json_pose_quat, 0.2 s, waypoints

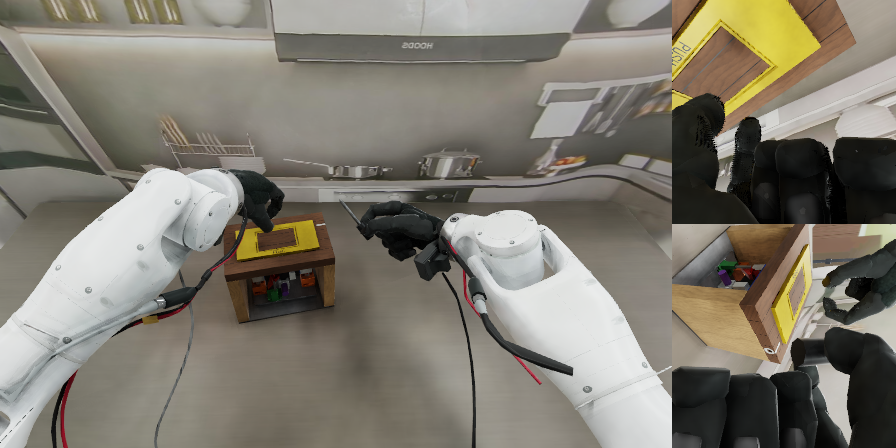R 565 -47 238, -2 99 13, -70 -10 70, 13, tips -14 -136 175, -15 -163 174, -15 -132 119, 0 -126 108, 13 -127 98. L 605 118 212, 3 -46 -89, 98 17 -6, 18, tips -6 142 186, -8 169 181, -9 142 118, 2 139 106, 16 129 87. Camera 96 -6 694, 72 1 -69, 3 -100 1
{"right": {"position": [0.565, -0.047, 0.238], "rotation": [0.281, -0.257, 0.608, 0.697], "gripper": 0.013, "thumb": [-0.014, -0.136, 0.175], "index": [-0.015, -0.163, 0.174], "middle": [-0.015, -0.132, 0.119], "ring": [0.000, -0.126, 0.108], "little": [0.013, -0.127, 0.098]}, "left": {"position": [0.605, 0.118, 0.212], "rotation": [0.163, 0.619, 0.748, -0.176], "gripper": 0.018, "thumb": [-0.006, 0.142, 0.186], "index": [-0.008, 0.169, 0.181], "middle": [-0.009, 0.142, 0.118], "ring": [0.002, 0.139, 0.106], "little": [0.016, 0.129, 0.087]}}

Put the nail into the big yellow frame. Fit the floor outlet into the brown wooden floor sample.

{"right": {"position": [0.558, -0.051, 0.240], "rotation": [0.285, -0.327, 0.618, 0.655], "gripper": 0.000}, "left": {"position": [0.612, 0.107, 0.221], "rotation": [0.187, 0.603, 0.734, -0.250], "gripper": 0.019}}
